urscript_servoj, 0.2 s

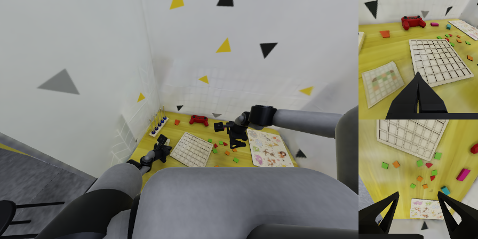R joints -40 77 -61 -143 -5 62 -56, 359 -215 163, 0 0 -100, 98 -17 0, 89. L joints 46 55 8 -144 26 22 -22, 364 114 60, 58 -64 -50, -67 -73 15, 0. Torso joints 640. Base. Camera 63 61 626, 69 0 -72, 0 -100 0
servoj([-0.7023, 1.3505, -1.0598, -2.4893, -0.0810, 1.0842, -0.9739]) # right
rq_move(3) # right
servoj([0.8060, 0.9575, 0.1411, -2.5194, 0.4526, 0.3778, -0.3837]) # left
rq_move(255) # left
set_torso([0.640])
set_base([0.000, 0.000, 0.0000])

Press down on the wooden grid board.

set_base([0.007, -0.001, 0.0000])
